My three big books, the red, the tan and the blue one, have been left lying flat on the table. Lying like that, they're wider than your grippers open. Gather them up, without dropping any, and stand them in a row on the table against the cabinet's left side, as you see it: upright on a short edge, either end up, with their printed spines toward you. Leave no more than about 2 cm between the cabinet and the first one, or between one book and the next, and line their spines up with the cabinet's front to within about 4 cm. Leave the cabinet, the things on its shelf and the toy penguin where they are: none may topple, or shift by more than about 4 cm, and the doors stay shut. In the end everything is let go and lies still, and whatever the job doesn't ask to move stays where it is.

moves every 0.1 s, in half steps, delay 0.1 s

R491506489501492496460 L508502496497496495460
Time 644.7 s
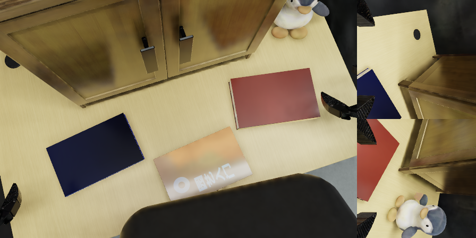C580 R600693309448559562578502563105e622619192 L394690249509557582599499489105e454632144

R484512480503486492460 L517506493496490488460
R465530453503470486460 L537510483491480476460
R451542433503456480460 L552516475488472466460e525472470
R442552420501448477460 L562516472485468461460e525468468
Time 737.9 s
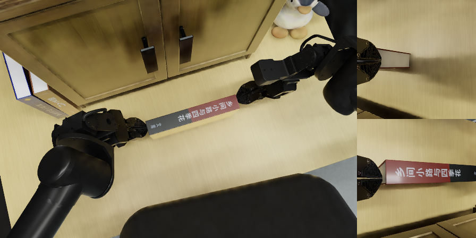C580 R544710300448584485472500596000e626628245 L479711280545588514470500595000e424643194

R488498492 L509494503
R488498492 L508496503
R488498492 L508496503
R488498492 L508494503
R488498492 L508494503
R488498492 L509496503
R488498492 L509496503
R488498492 L508494503
R489498490 L508494503
R489500490 L509498503
R488502492 L509500503
R489502490 L498500499
R489500490 L487498494
R489500490 L478498491
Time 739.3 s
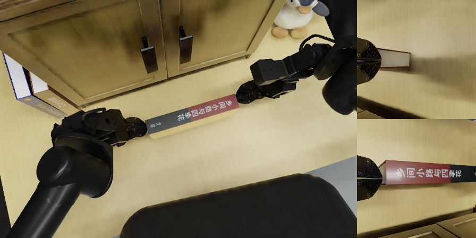C580 R543710300448584485472500596000e626628245 L479711279546588514471500596000e423643193

R492498493 L475500492
R497498497 L475500494
L478500495
L480500497
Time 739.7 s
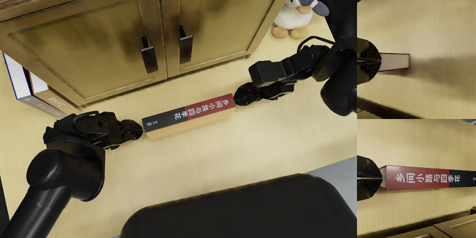C580 R542710299447583484471500596000e626628245 L475710278546588514471500596000e421641191

L482502498
L482502498
L486502497
R500500500 L492502499500498500540
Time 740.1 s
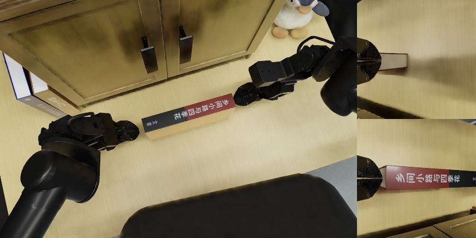C580 R542710299447583484471500596000e626628245 L473710277546587514471500596000e420640190

R498500499 L496502499501498498540
L496500499501498498540
R496500499 L496500501500498500540
L496500501500498500538
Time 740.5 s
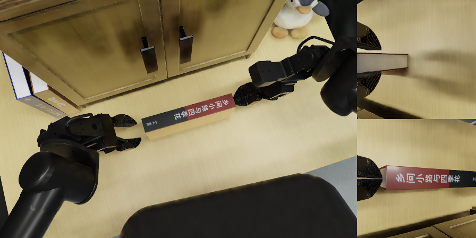C580 R542710299447583484471500596000e626628245 L474710277548587515471500596047e420640189

L496500501500498500527
L496500501500498500514
L496500501500498500505
L496502501
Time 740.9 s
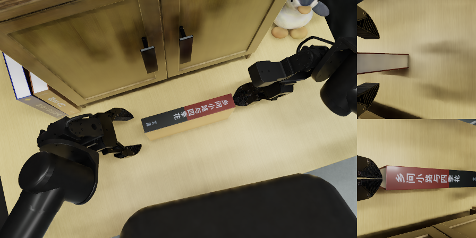C580 R542710298447583484471500596000e626628245 L474710277548587515470500596074e420640189

hold
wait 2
L505500504500502500500
L513500506
L541500516
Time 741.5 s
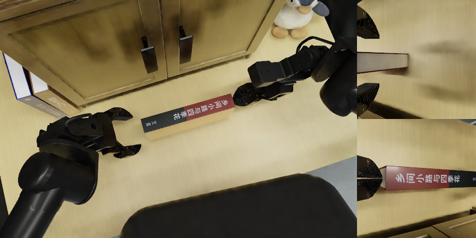C580 R542710298447583484471500596000e626628245 L474710278548587515470500596074e422641190

L563500519500504500500
L581498523
L582498525
L587498525
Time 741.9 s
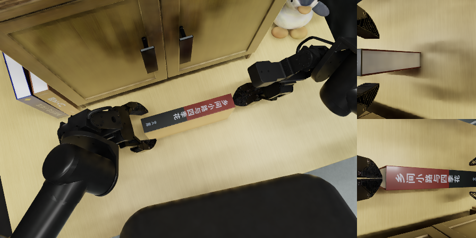C580 R542710298447583484471500596000e626628245 L488710282548587515471500596074e429645196

L587498525e561526539
L566498518e549520529
L547500511
L519502506500500500460
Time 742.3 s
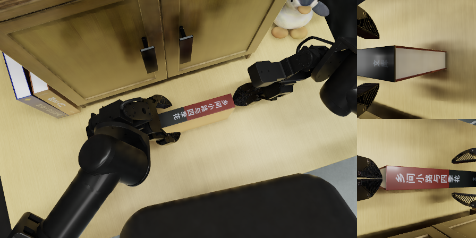C580 R542710298447583484471500596000e626628245 L501710286548587514472500596074e437649202

L508500503500500500460
L499500502500500500460
L499500502500500500460
L500500500500500500463
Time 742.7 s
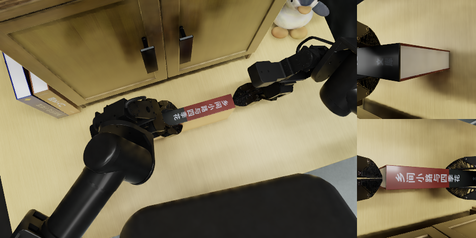C580 R542710298447583484471500596000e626628245 L502710286548586514471500596038e438649203

L502500501500500500463
L502500501500500500463
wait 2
R515500505
R529500508
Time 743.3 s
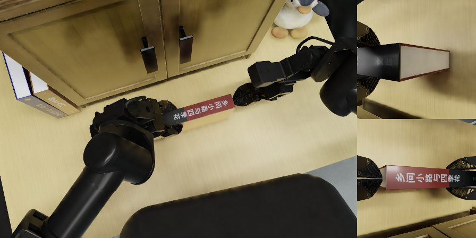C580 R542710298447583484471500596000e626628245 L502710286548586514471500596038e438649203

R542502512
R547504511
R554504509500500500540 L500484500
R559502507500500500540 L500468500
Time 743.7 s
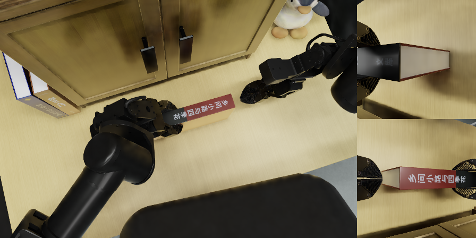C580 R549710300446583484470499595007e629625244 L502710286548587514471501596038e437649203

R568504506501502498540 L472456489511506510490
R568502504501502498540 L443448481523508520490
R571504502499502497540 L417458464531512527490
R570502504498502499540 L411468451534516530490
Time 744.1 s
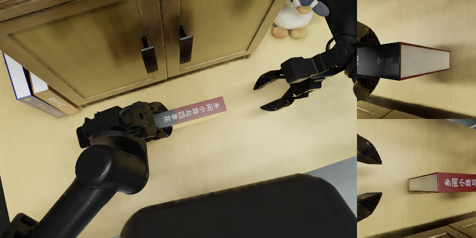C580 R562710301446583484470499596062e633620243 L491702282537590524476484596038e428644196

R547502503499502497540 L405474443534518530490
R522504503501502498530 L404474445536520531490
R504502499500500500518 L403476444534524532490
R504500501500500500507 L400478446531524534490
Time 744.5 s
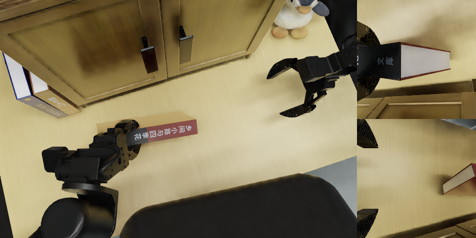C580 R567710301446583484471500596103e634618243 L470698272520588543497457590038e410628180

R504500501 L402480446529526533490e426372444
R504500501 L406482448527528534490e434364465
L408482448522530537490
L412482448519530538490
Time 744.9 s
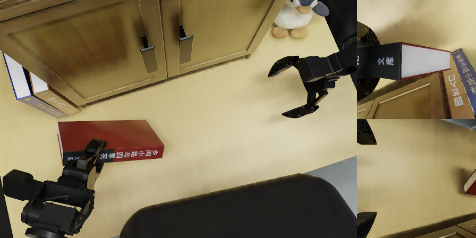C580 R567710301446583484471500596105e634618243 L450695261508582557526443578038e397604173

L419484452517530537490
L426488450515530539490
L430490458511528542490
L435492461508526545490
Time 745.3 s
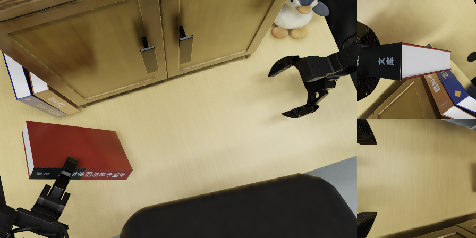C580 R567710301446583484471500596105e634618243 L433692252499576565557447563038e391587176

L440494472508524545490
L442496479508522545490
L446502486510520547490
L449506494511518548490
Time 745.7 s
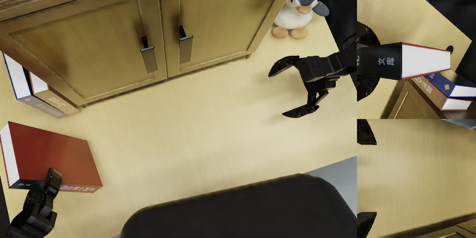C580 R567710301446583484471500596105e634618243 L421692247485569571582468548038e391586176

L454514504513516544490
L454518512513514544490
L455516534515512539490
L458510551515510532490
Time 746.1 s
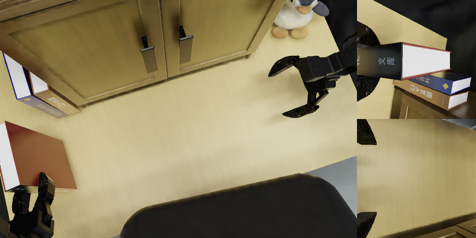C580 R567710301446583484471500596105e634618243 L413697248474558577592492537038e394594171

L468502546511506523490
L476496534508504513490
L489492522506502506490
L495488515
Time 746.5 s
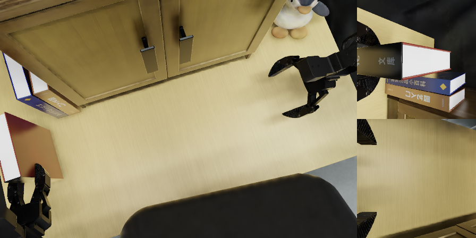C580 R567710301446583484471500596105e634618243 L409699253471552580594500534038e396599169

L498488512
L496488511
L496488511
L496488511
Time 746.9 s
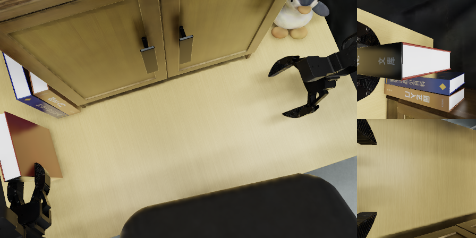C580 R567710301446583484471500596105e634618243 L409698253471551581594500534038e396600169

L497490509
L500494506
L501496504
hold
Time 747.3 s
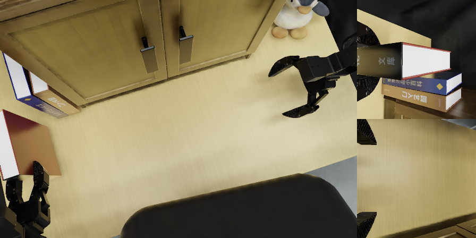C580 R567710301446583484471500596105e634618243 L409697254471550581594500534038e396600170

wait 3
L494502530
L489506559
L489502572
L489502572504500501490
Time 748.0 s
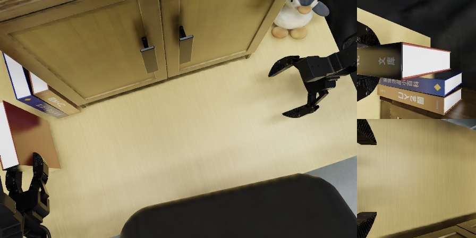C580 R567710301446583484471500596105e634618243 L407698263471550581594500534038e396602170

L487506571
L486504561
L483502564
L484506568
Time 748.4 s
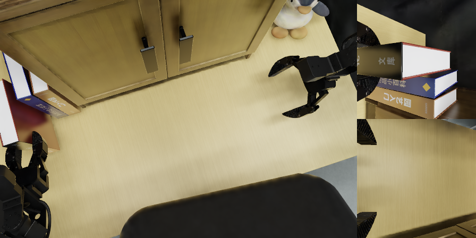C580 R567710301446583484471500596105e634618243 L405700276471550582594500533038e398608172

L481504570
L482502568e518540510
L487508540e516532503
L493512515
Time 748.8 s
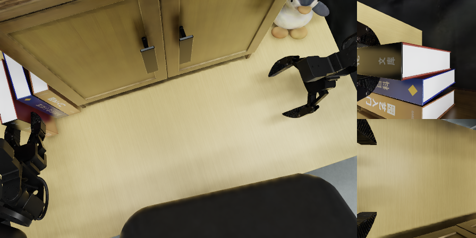C580 R567710301446583484471500596105e634618243 L402700288471549582594500534038e400614175

L498516499500500500516
L501508498500502500516
L501504498500500500514
L503512492498500499507
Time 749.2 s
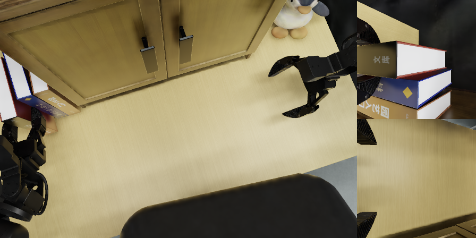C580 R567710301446583484471500596105e634618243 L402701289471547583594500533051e401616175

L503512492
L501514490
L503512491
L503510492
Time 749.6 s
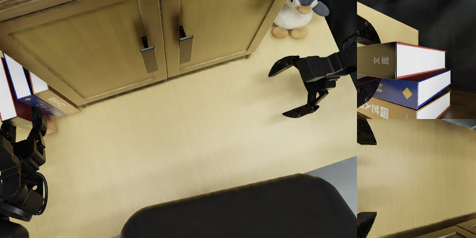C580 R567710301446583484471500596105e634618243 L401701289471547583594500533053e401616175

L504508495
L501504496
L510504470
L521506444
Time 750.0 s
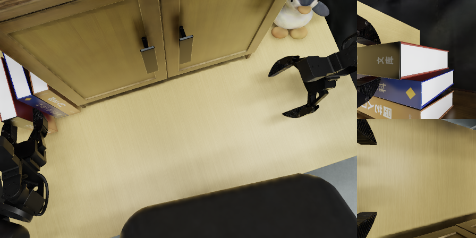C580 R567710301446583484471500596105e634618243 L402702287471547583594500534053e401615173

L528510427
L528508427
L516532459496500499462
L506556489496500499462
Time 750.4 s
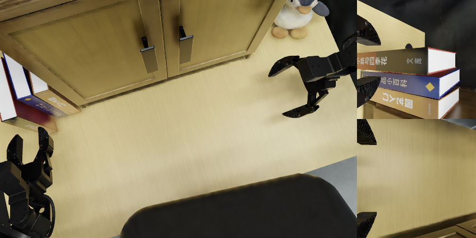C580 R567710301446583484471500596105e634618243 L407705274471549582594500533045e402615170

L498564506498500499470
L495562509498500499488
L487534525
L482508542e515524511
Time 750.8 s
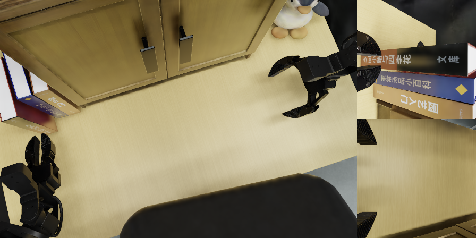C580 R567710301446583484471500596105e634618243 L407717275472551581594499533016e407622170

L479492550e511518512
L480492542
L484492535
L487490527
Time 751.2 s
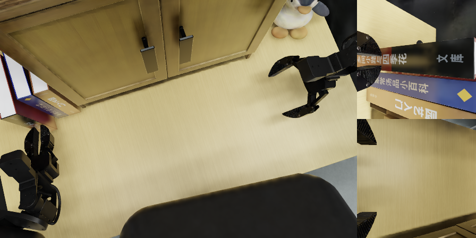C580 R567710301446583484471500596105e634618243 L404718282472551581594500533016e409625172

L488490523
L489492522
L490492524
L491490522
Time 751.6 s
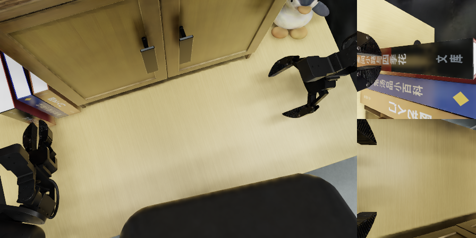C580 R567710301446583484471500596105e634618243 L403718285472551581594500533016e409626174

L489490520
L489492520
L489492522
L492492516
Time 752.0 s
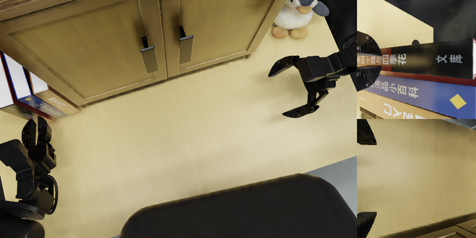C580 R567710301446583484471500596105e634618243 L403718287472551581594500533016e409627175

L494490513
L495492509
L495492509
L495492509
L496492507
L496492505
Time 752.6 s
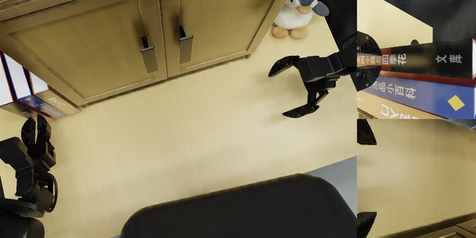C580 R567710301446583484471500596105e634618243 L402717288472551581594500533016e409627176

L497494503
L497496503
L499498502
hold
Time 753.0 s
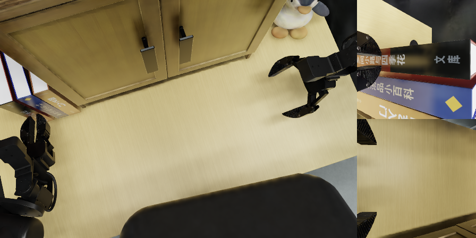C580 R567710301446583484471500596105e634618243 L402717289472550582594500533016e409627175

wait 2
L505498485
L510496470
L517496442497500501540
L522496421498500499540
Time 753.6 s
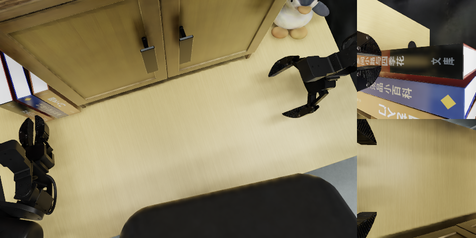C580 R567710301446583484471500596105e634618243 L402714284470549582594500534024e408624173

L521490410496502499540
L516488406496502499540
L513484411496502499540e487452464
L513486411496500499540
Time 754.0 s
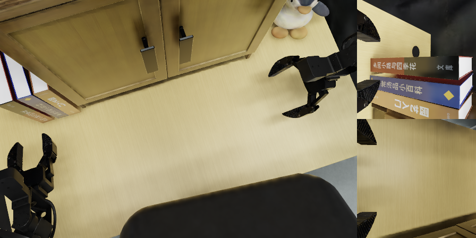C580 R567710301446583484471500596105e634618243 L405710268471549582594500533078e405616167

L509488434496500499526
L509498454496502499514
L506500477498500499505
L504506487
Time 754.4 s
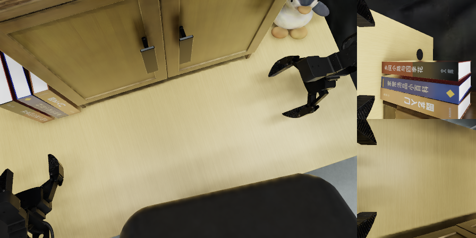C580 R567710301446583484471500596105e634618243 L405707260471549582594500534106e403610164

L504506493
L504506493
L504506493
L504506493
L504504495
L503504497
L501502496
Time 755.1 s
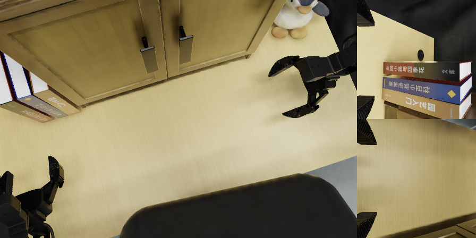C580 R567710301446583484471500596105e634618243 L406707259471550582594500534106e403610163

hold
hold
hold
hold
hold
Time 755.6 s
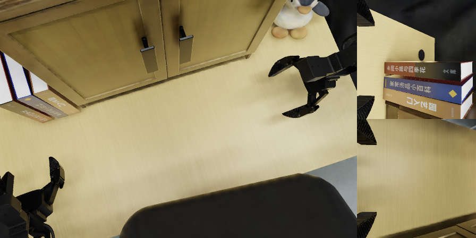C580 R567710301446583484471500596105e634618243 L406708259471550582594500534106e403610163

hold
hold
hold
hold
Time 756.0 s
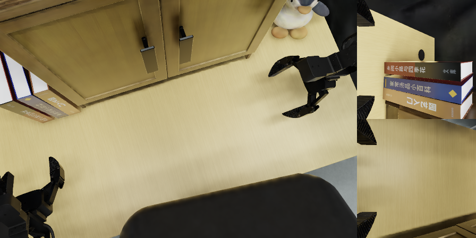C580 R567710301446583484471500596105e634618243 L406708259471550582594500534106e403610163

hold
hold
hold
hold
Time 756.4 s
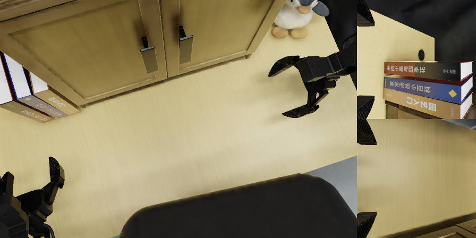C580 R567710301446583484471500596105e634618243 L406708259471550582594500534106e403610163

hold
